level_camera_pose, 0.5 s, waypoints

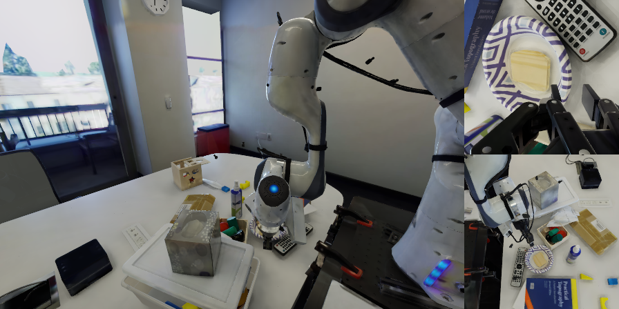R 116 523 534, 9 86 49, -16 50 -85, 30. Camera 591, -1 36 93, 100 2 0
R529631383509586549484550415030

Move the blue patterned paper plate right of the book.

R531640389509587549484550415029
